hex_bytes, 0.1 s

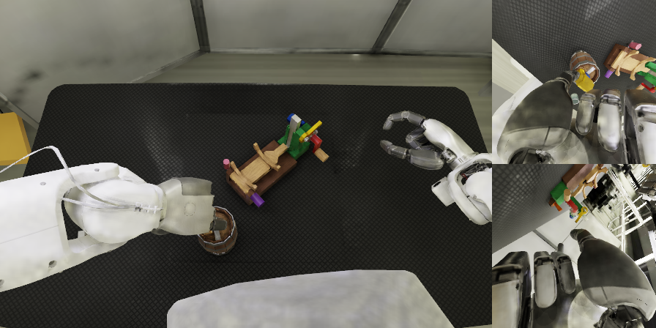R 303 640 367, -82 49 29, -32 2 -95, 30, tips -41 -78 199, -37 -112 198, -18 -77 99, 1 -78 93, 19 -85 82. L -89 621 174, -6 96 26, 96 -2 27, 24, tips -46 82 195, -45 116 197, -21 74 101, -1 77 95, 18 83 84. Camera 786, 0 91 42, 100 0 0

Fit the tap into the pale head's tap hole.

800800800800800800A8B8008008008008008008008008008008008008008008007FF80180D800800800FFF800800800800800800800800800800800800800800800
